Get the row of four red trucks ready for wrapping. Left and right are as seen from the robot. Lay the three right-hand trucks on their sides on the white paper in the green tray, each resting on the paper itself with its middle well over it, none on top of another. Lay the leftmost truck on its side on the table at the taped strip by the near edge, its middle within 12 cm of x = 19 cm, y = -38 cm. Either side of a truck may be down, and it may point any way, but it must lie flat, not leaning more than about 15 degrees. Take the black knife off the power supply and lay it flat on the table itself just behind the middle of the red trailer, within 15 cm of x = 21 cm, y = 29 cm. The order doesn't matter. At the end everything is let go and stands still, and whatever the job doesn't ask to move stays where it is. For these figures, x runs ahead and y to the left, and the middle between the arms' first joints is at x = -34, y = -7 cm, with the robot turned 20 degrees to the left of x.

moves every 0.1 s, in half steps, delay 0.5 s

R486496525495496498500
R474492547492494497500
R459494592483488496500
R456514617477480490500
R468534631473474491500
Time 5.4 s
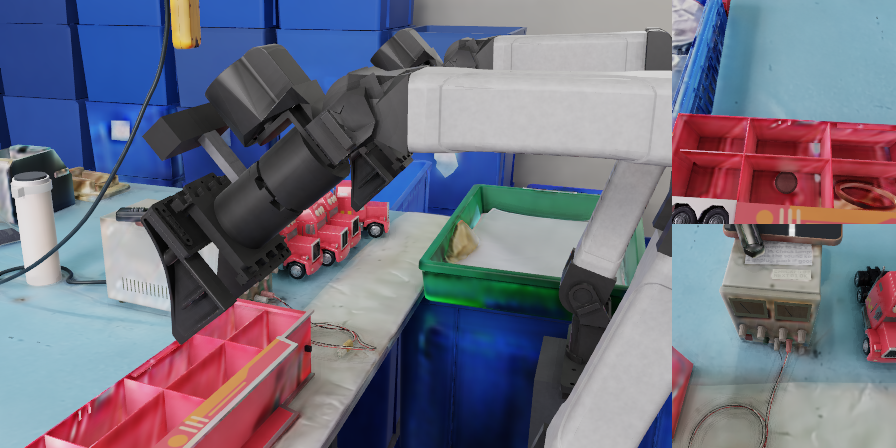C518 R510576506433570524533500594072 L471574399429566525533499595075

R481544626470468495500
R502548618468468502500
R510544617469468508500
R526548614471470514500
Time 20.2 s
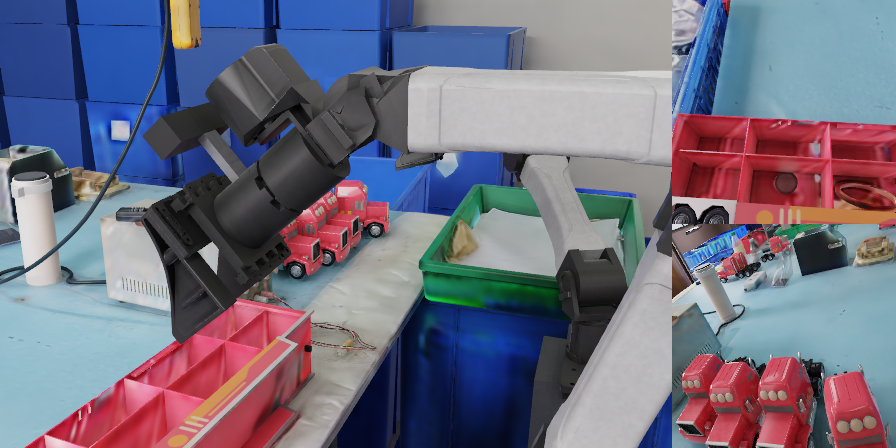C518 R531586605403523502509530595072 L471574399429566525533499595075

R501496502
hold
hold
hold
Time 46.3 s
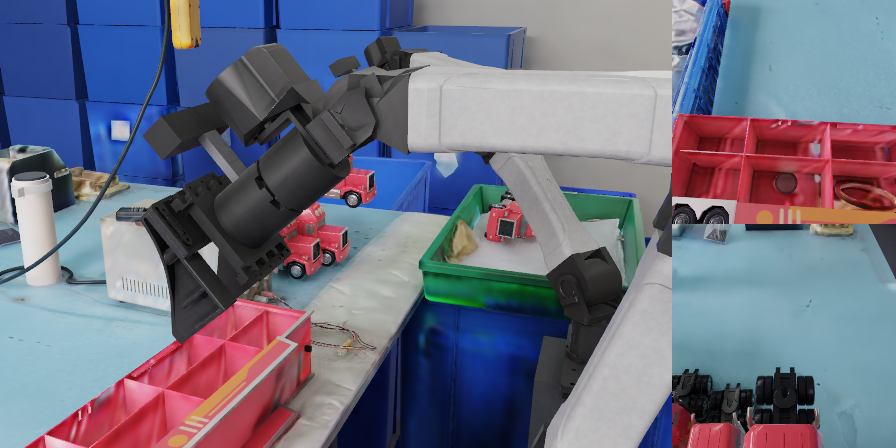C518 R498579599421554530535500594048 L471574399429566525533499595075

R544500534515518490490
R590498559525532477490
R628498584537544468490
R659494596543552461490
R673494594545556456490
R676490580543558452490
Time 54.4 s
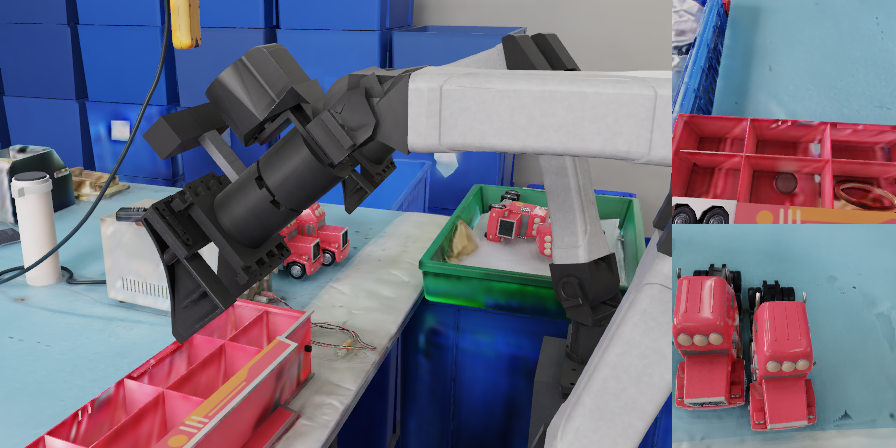C518 R507595568438572531538492592073 L471574399429566525533499595075

R478480494502494506500
R478480494502494506500
R481482497502496506500
R487488499
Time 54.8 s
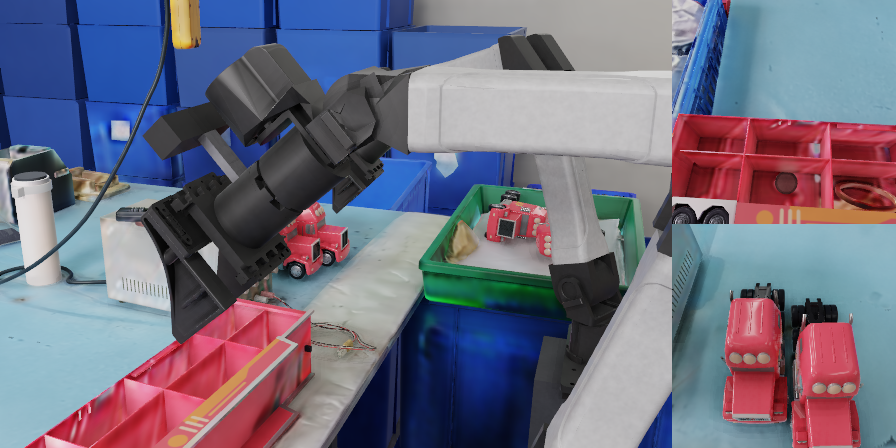C518 R504595564433570523533501594073 L471574399429566525533499595075

R494494500
R499496503
hold
hold
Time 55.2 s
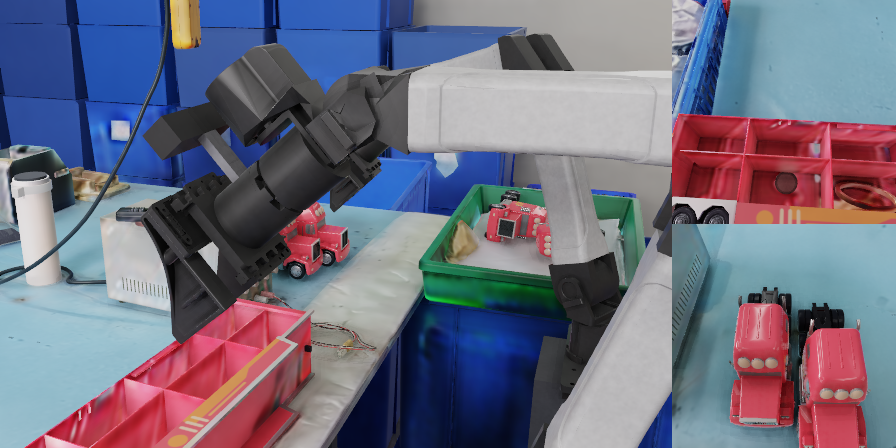C518 R501593563431569522531501595073 L471574399429566525533499595075

hold
R486496519
R473494535
R458494556
R454500562
R455510561497502497500
R462518556
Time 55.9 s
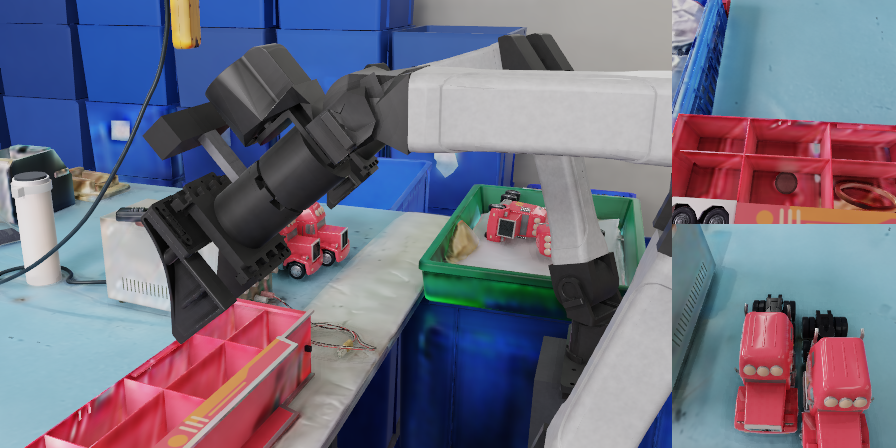C518 R501592563430569521531501595073 L471574399429566525533499595075

R473534545494502496500
R479546539493502494500
R494560522493502494500
R501564513493502494500
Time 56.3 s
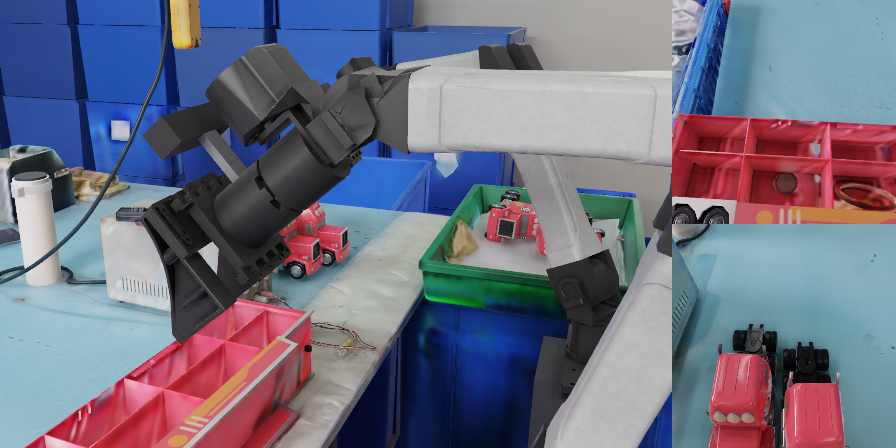C518 R490589575428566524531499595073 L471574399429566525533499595075

R507560506496502495500
R506560509
R504550509
R503534512
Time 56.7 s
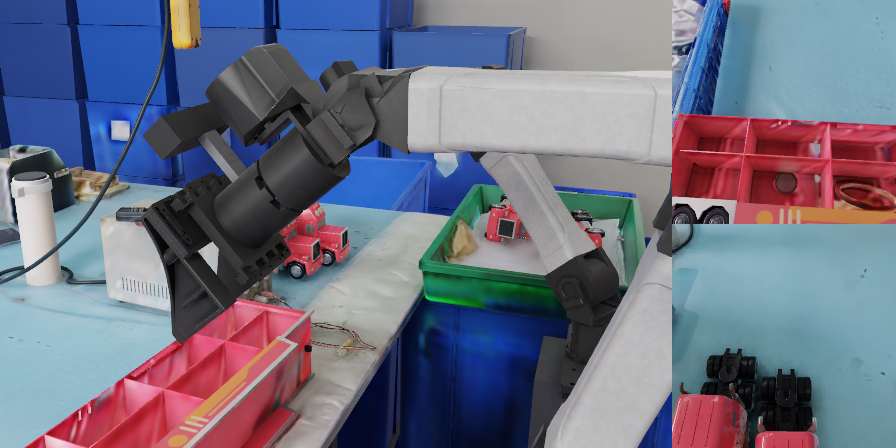C518 R484594583429566524531499595073 L471574399429566525533499595075

R501520513
R503516512
R504518509
R506518509
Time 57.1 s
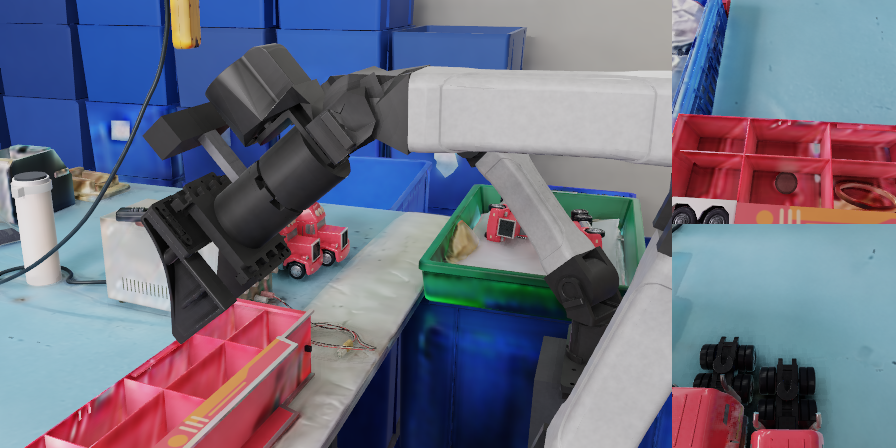C518 R485601582430568522531501595073 L471574399429566525533499595075

R505514507
R503506507
R500502506
R501502504
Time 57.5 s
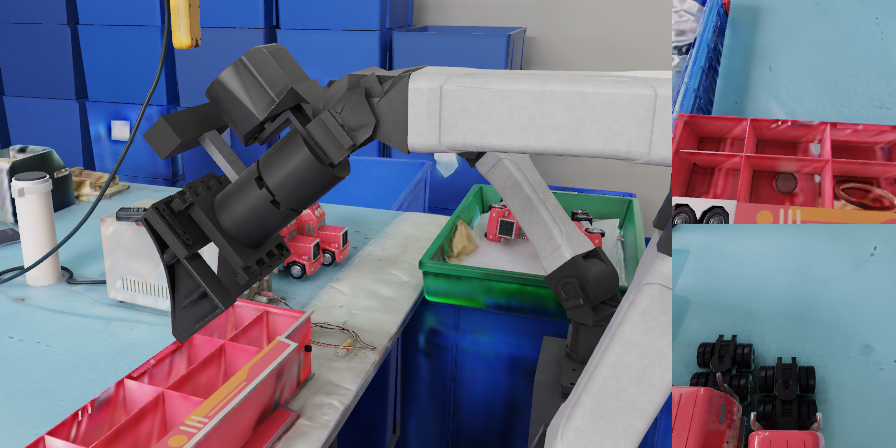C518 R484602583430568522531501595073 L471574399429566525533499595075

R503502501
hold
hold
hold
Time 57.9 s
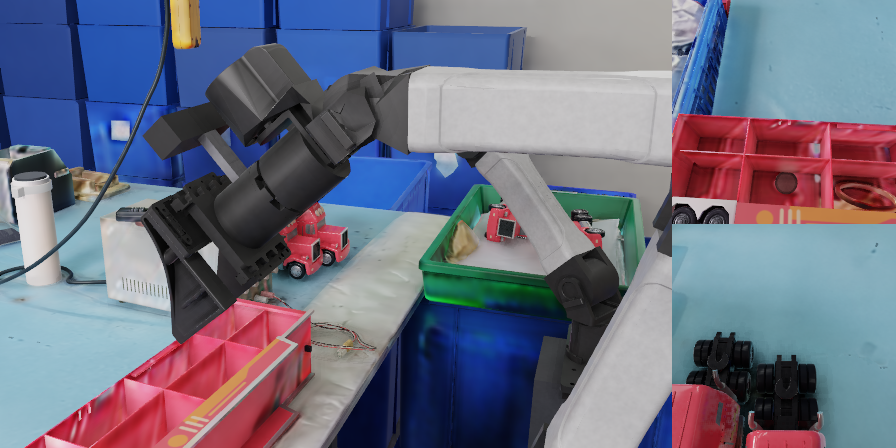C518 R484603583430567522531500595073 L471574399429566525533499595075

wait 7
R501502497500500500460
R500502496500500500460
R500500496500500500468
R500496494500500500480
R500498496500500500480
R500496496500500500480
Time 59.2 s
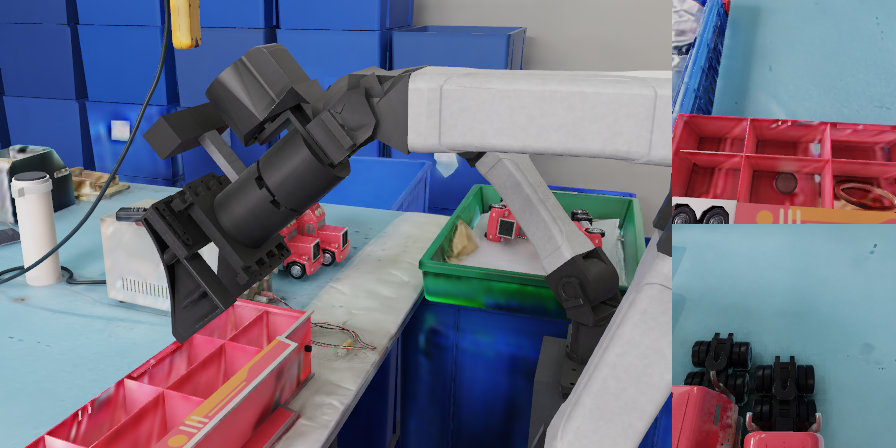C518 R484604583430568523531500595061 L471574399429566525533499595075

R505470496
R505446496497498499490
R522394489500498500490
R533344485504498505490
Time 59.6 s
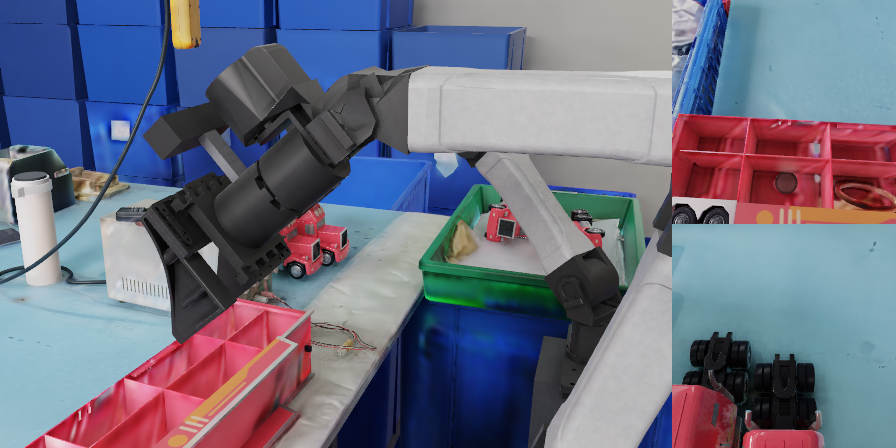C518 R484604583430567523532500595049 L471574399429566525533499595075

R546324481510498509490
R558316479513498512490
R555328476514496514490
R544332476517494517490
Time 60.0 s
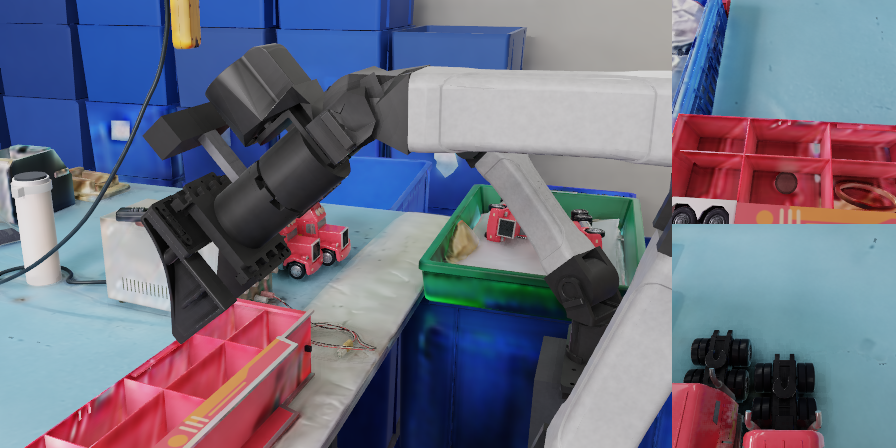C518 R485602582431569522532502595049 L471574399429566525533499595075

R522356478518492519490
R509382479517490517490
R500400483515490516490
R499408486515490516490
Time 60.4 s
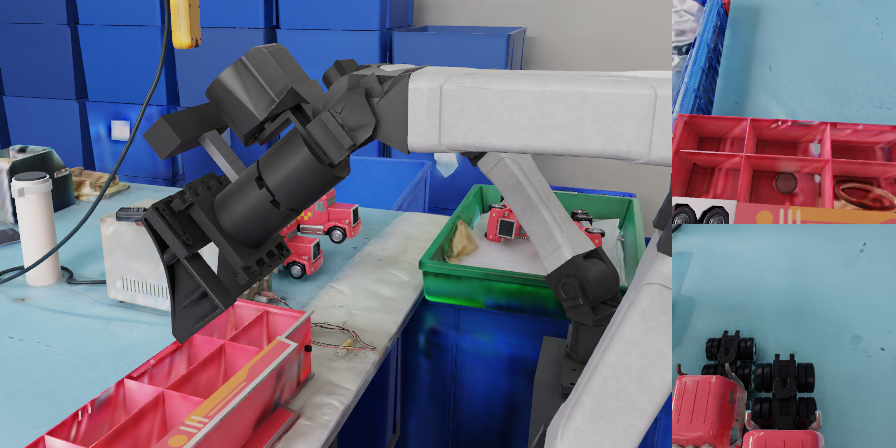C518 R492590581433571522534503594049 L471574399429566525533499595075

R499408486515492516490
R496408489516492517490
R496410491515492516490
R497424493514494514490
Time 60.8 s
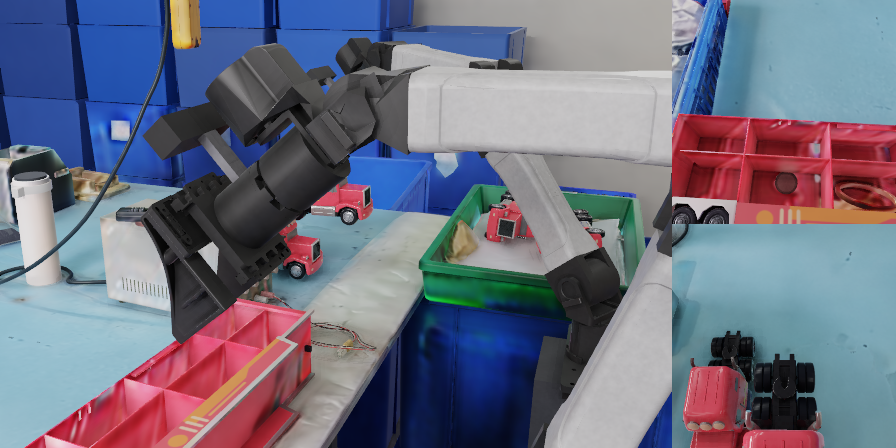C518 R495583580433570524535502594049 L471574399429566525533499595075

R497452499510496509490
R500490500
R499518507
R497530510494502496490
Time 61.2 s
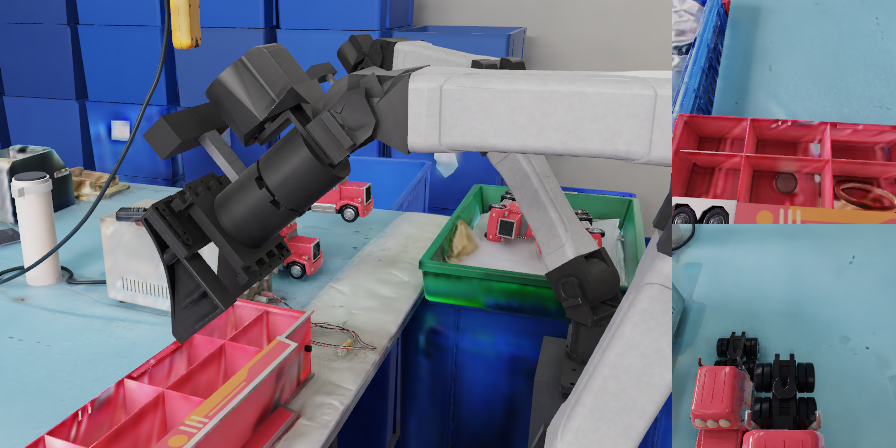C518 R495578579430568524533501595049 L471574399429566525533499595075

R497530510494502496490
R497530510494502496490
R497530508494502496490
R498530505494502496490
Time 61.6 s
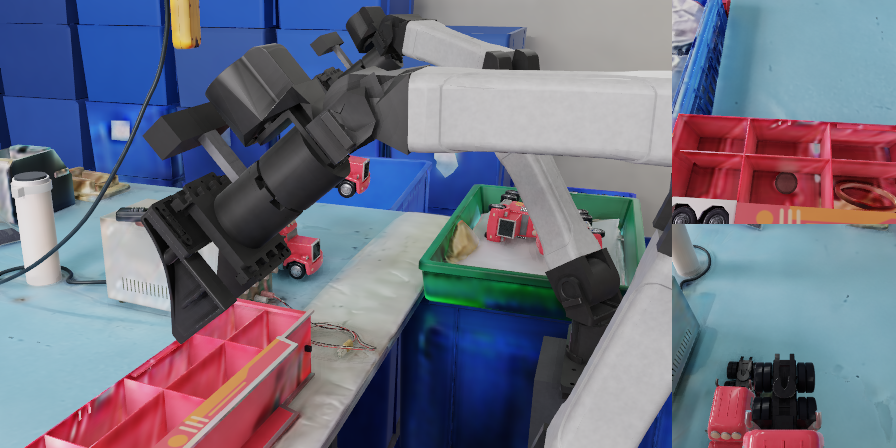C518 R495567578426562526530497595049 L471574399429566525533499595075

R499522503
R500510500
hold
hold
hold
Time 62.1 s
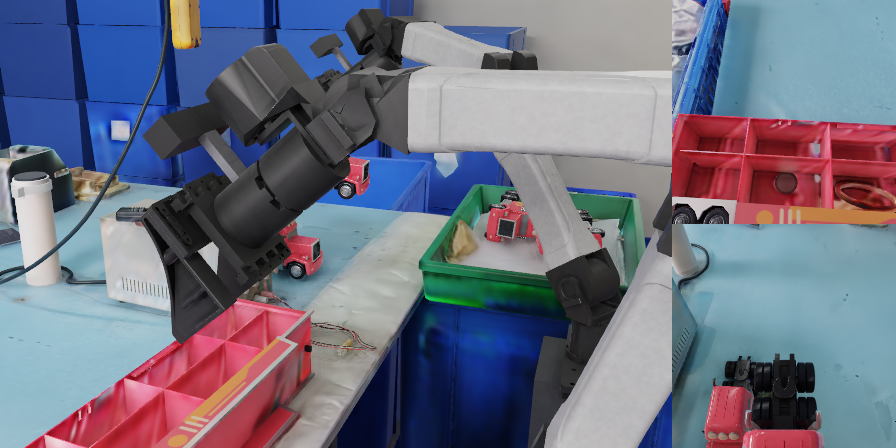C518 R494570579426563525531498595049 L471574399429566525533499595075

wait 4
R521492504495510504490
R540482508491520510490
R574460512485538521490
R597416515486550536490
R608376513493558548490
R605356510498562555490
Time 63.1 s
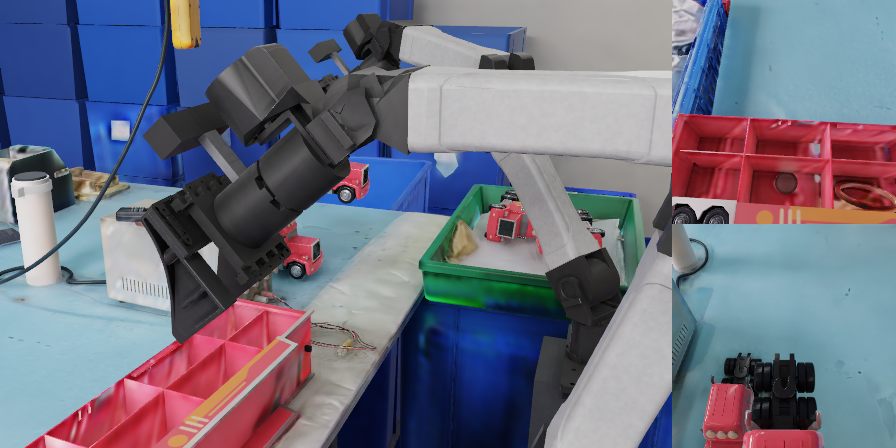C518 R494572579427564524531499595049 L471574399429566525533499595075

R598370497498560559490
R590396488493556559490
R590426477487554559490
R591442474484554558490
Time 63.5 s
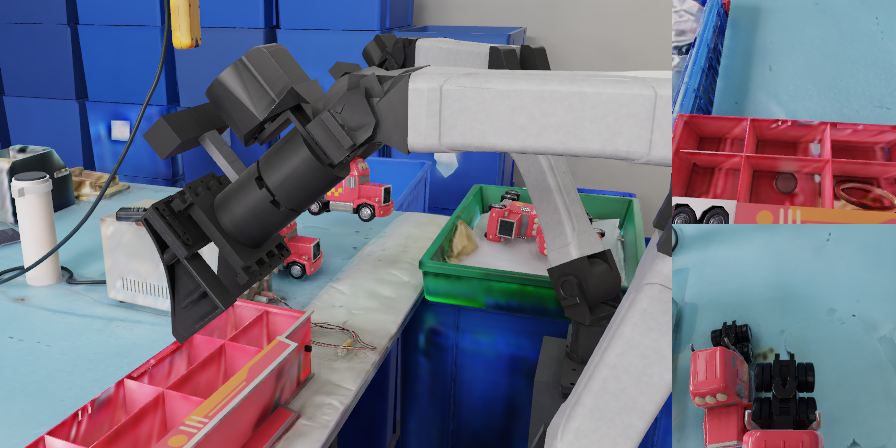C518 R511578580433568530554517583049 L471574399429566525533499595075

R592448472487554559490
R591448470489554558490
R590450471491554559490
R588454471493554559490
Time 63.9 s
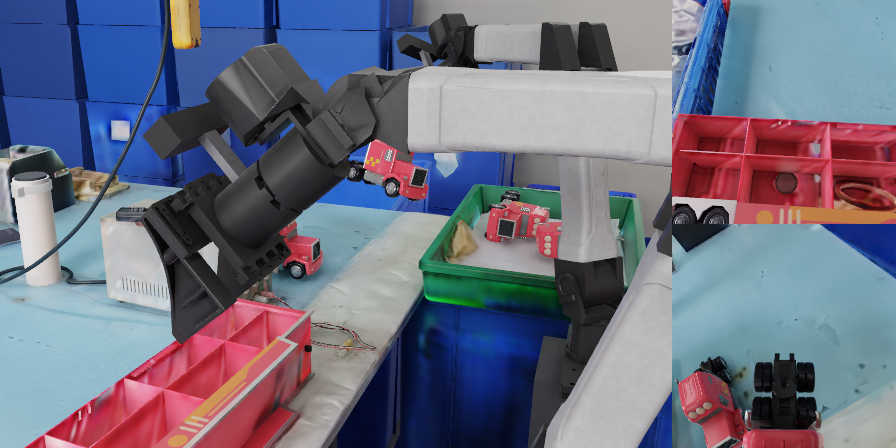C518 R531568578434557549574536558049 L471574399429566525533499595075

R588464473493552557490
R587472476490552556490
R588486478490552556490
R586496478492552555490
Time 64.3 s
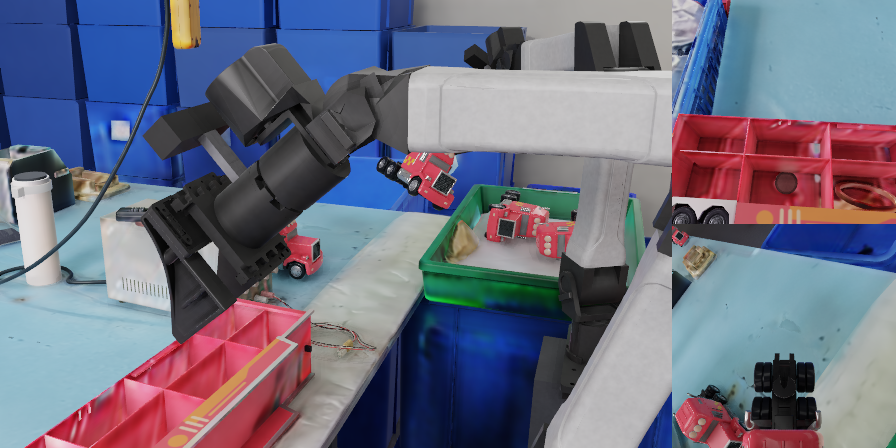C518 R550570573442551564578559524049 L471574399429566525533499595075

R581528481494548554490
R574552486497546551490
R545574493505530539490
R520582501510516526490
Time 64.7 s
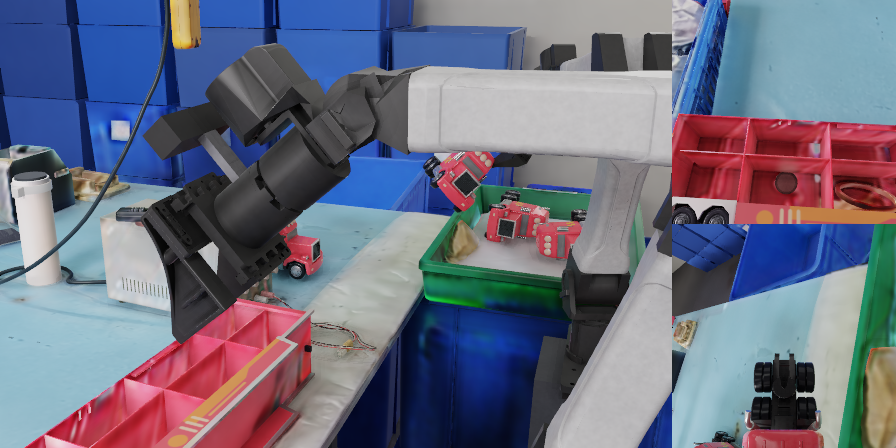C518 R566573569453547575567574495049 L471574399429566525533499595075

R497562508519502514490
R491548510523496508490
R491518510526496505490
R493510505522496502490
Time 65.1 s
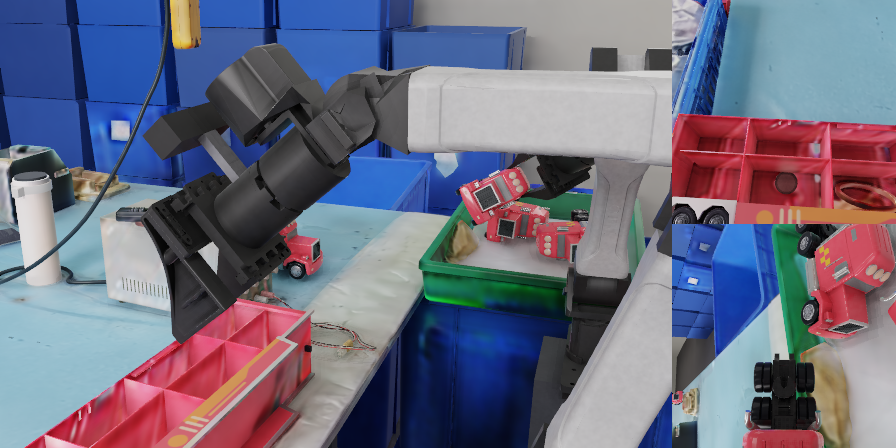C518 R584589563470549582539585464049 L471574399429566525533499595075

R493502503514496503490
R492496501508496503490
R492494501504496505490
R491494499504496505490
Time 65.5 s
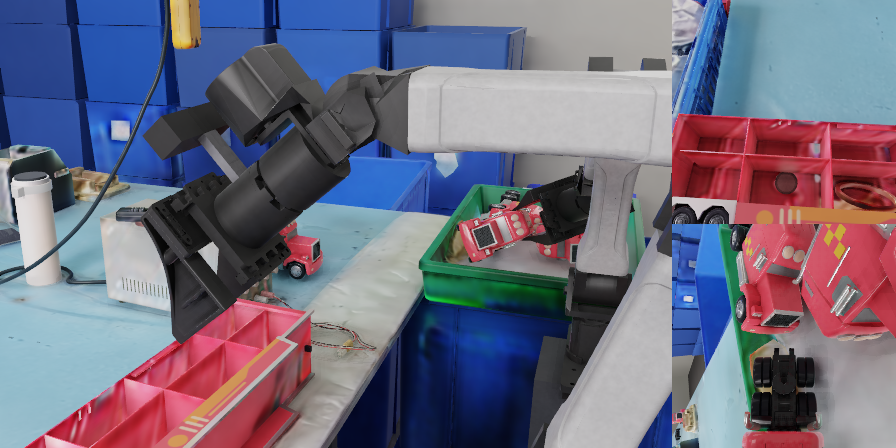C518 R584603562469545584534588466049 L471574399429566525533499595075

R491494499504496505490
R491494499504496505490
R491494499504496505519
R493494499501496504519
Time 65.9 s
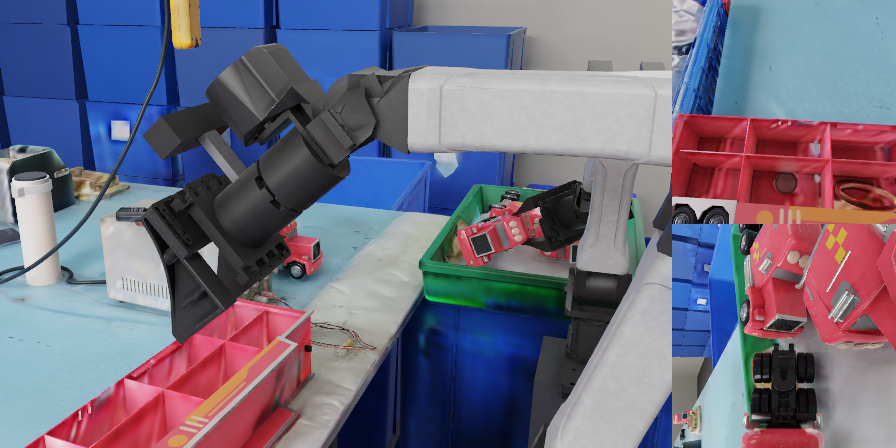C518 R584605562470541586534589469049 L471574399429566525533499595075

R494496500501496504517
R499502498
R502506499
R504508499
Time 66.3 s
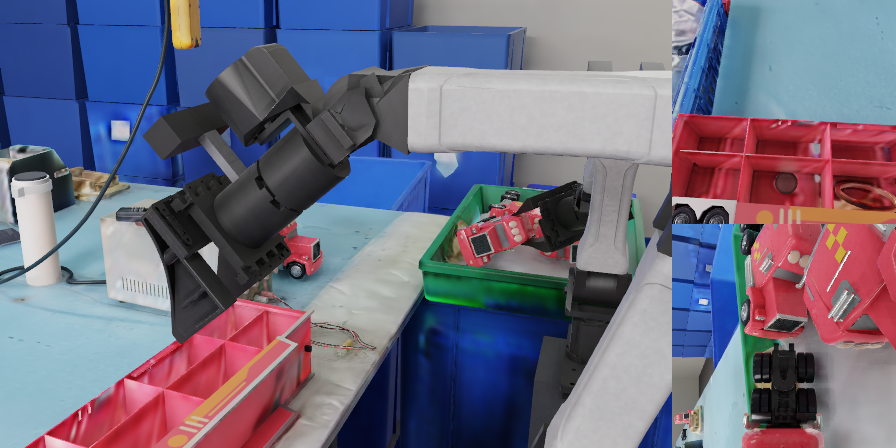C518 R583605562469540586534589470049 L471574399429566525533499595075

R504508499
R504508499
R504508499
R504508499
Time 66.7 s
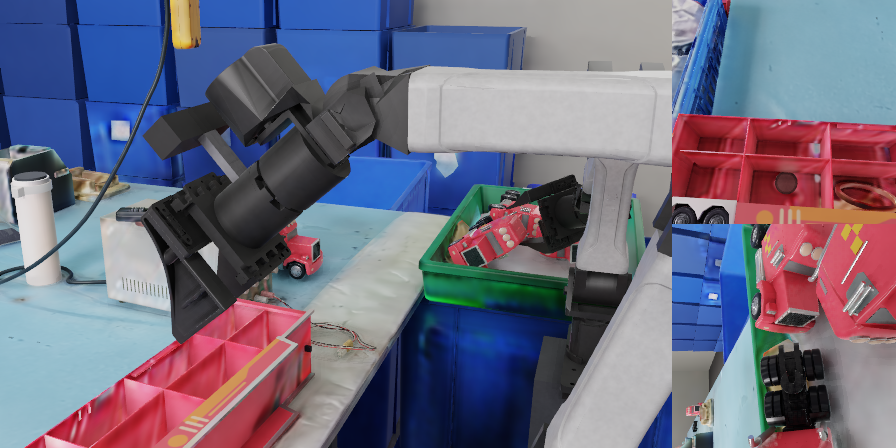C518 R582603562466538586532591473064 L471574399429566525533499595075

R504506499
R504506499
R502506499
R502504499
R502504499
R502504499
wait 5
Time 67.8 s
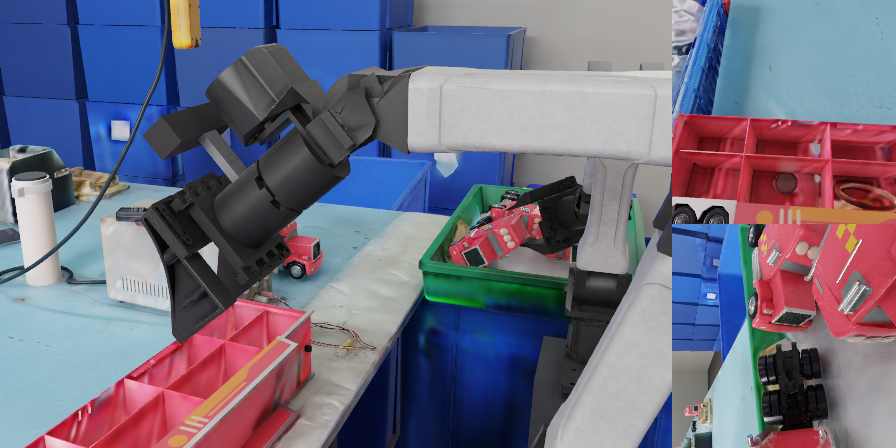C518 R582604562466539586532590472064 L471574399429566525533499595075

R511496478
R520494453
R525488428
R517486409503494501500
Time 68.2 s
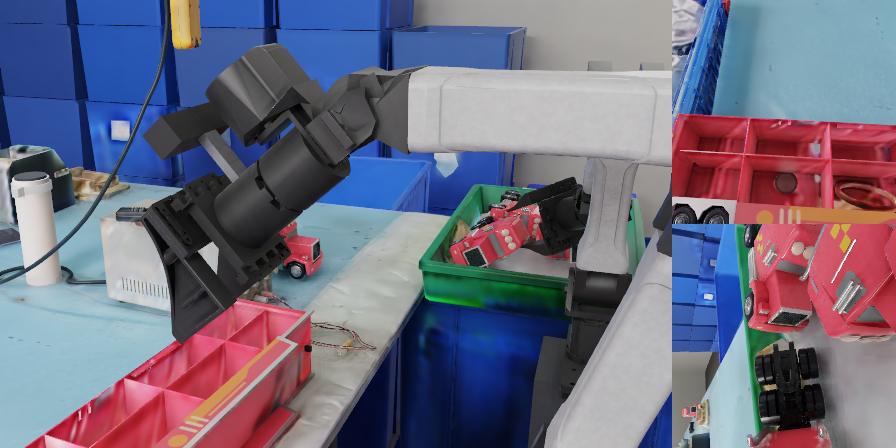C518 R582604562467540586532590471064 L471574399429566525533499595075

R504464423501488502500
R494448442498486505500
R477422460495480504500
R474394474498480501500
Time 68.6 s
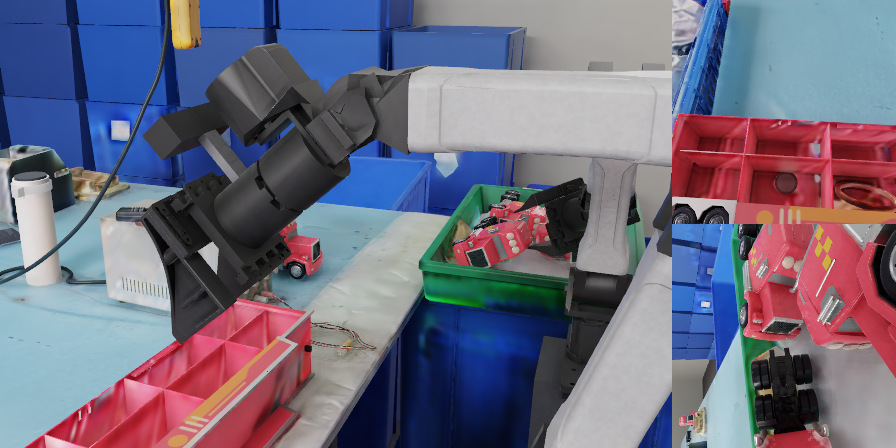C518 R588603558472540587532590469064 L471574399429566525533499595075

R454396493501466487500
R432416503499454477500
R408456517497442467500
R402488529497440460500
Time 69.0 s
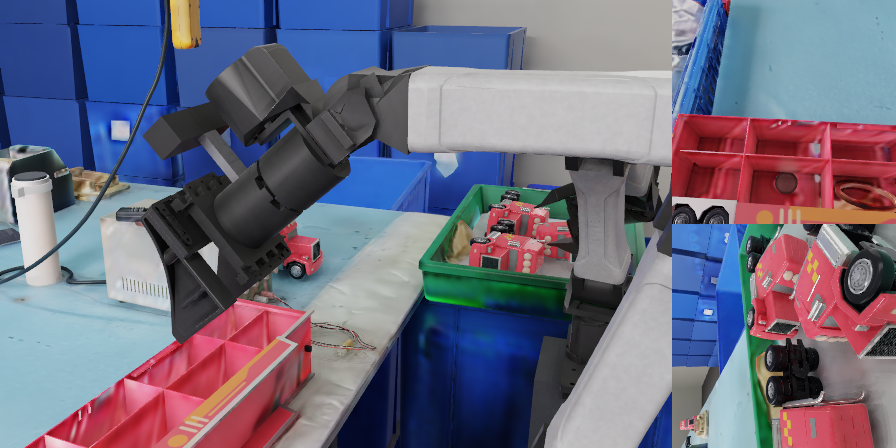C518 R592596550472540587533589470064 L471574399429566525533499595075

R405508536502444456505
R409512543507446452505
R406506544515446451500
R400502546521444451500
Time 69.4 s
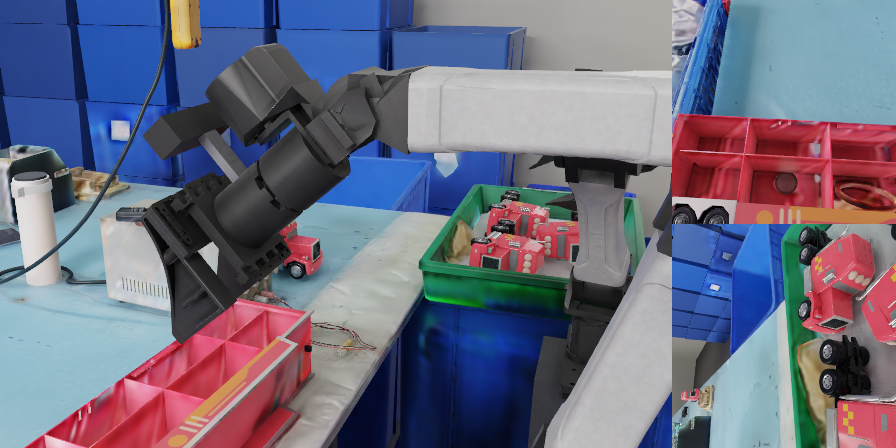C518 R584578553460540582548586482065 L471574399429566525533499595075

R392506541525444454500
R385510535527444455500
R377514526528444457500
R371516521529444458500
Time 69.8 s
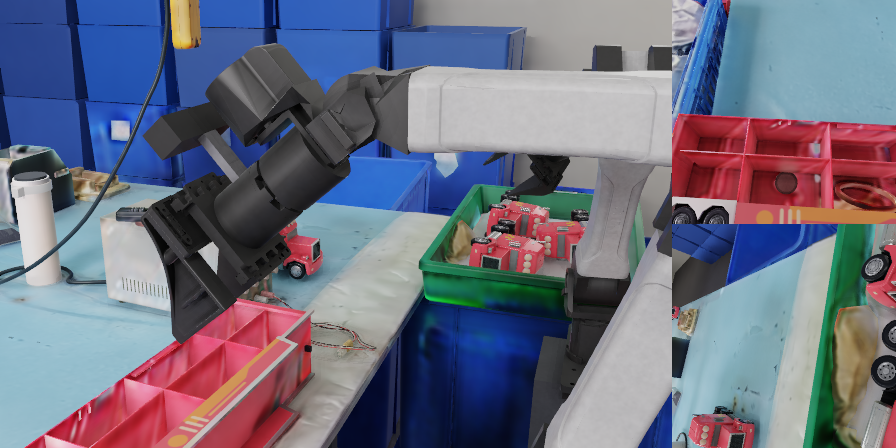C518 R567580559444550567568573502069 L471574399429566525533499595075

R364516511531442460500
R361518504534442461500
R358522490535442463500
R354524481535442464500
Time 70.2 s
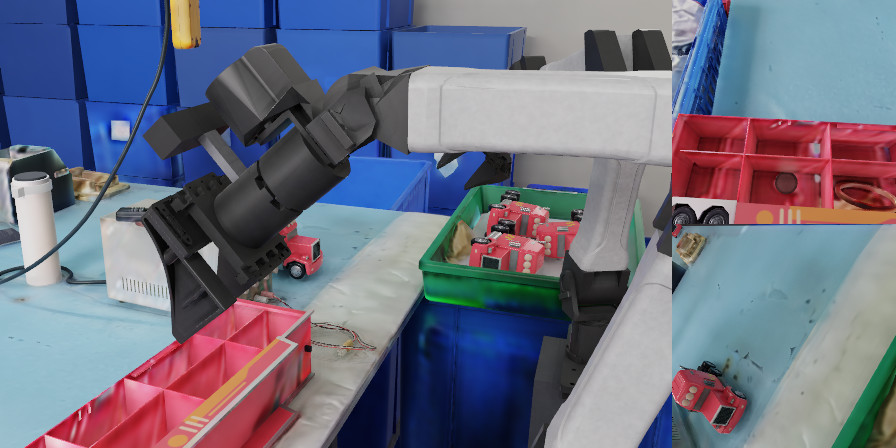C518 R550581564437555555576558530069 L471574399429566525533499595075

R359526470535444469505
R362526462534446471505
R383524461531454475500
R398520461529460480500
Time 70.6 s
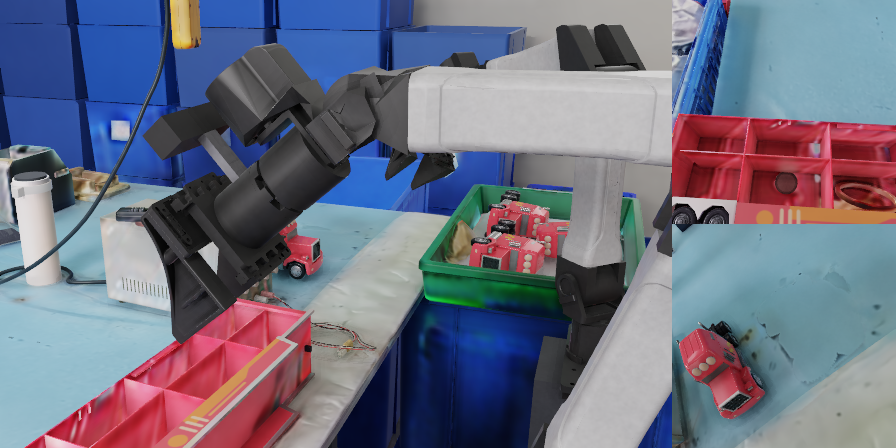C518 R523585564432562539568534565069 L471574399429566525533499595075

R428516471524470484500
R446512478519478488500
R468506491512488493500
R482502499507494495500
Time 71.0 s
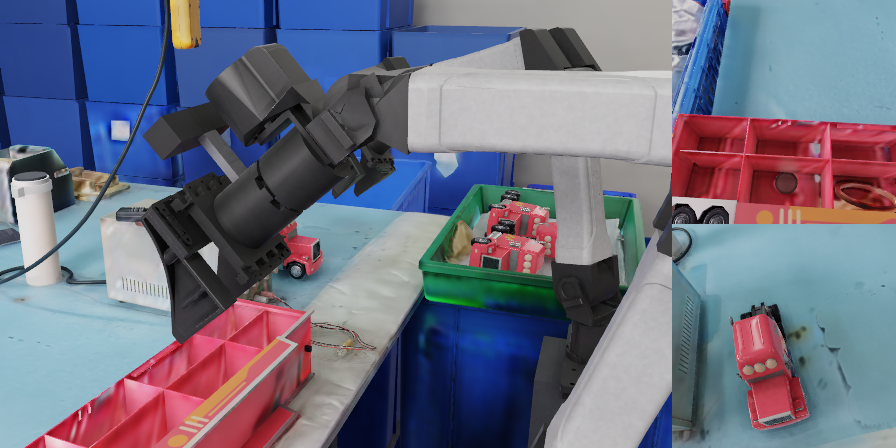C518 R500589557430566528547514587073 L471574399429566525533499595075

R488500498504496499500
R488500498
R488502498
R488502496
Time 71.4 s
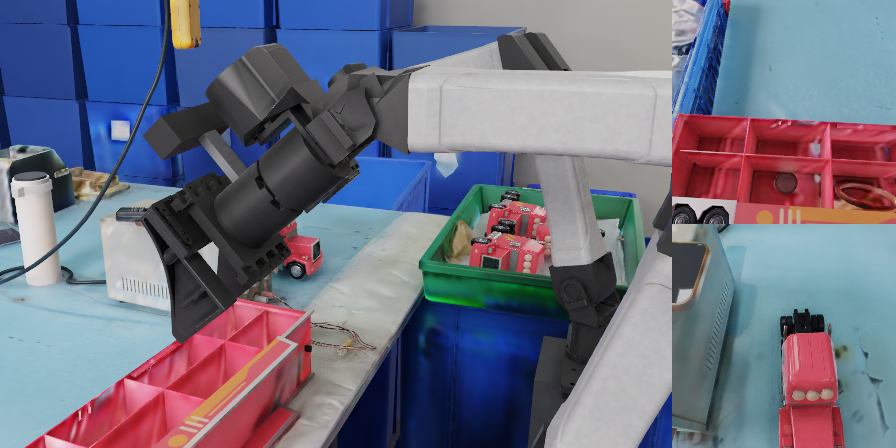C518 R490591553431568524535502594073 L471574399429566525533499595075

R488500496
R491500495
R494498496
hold
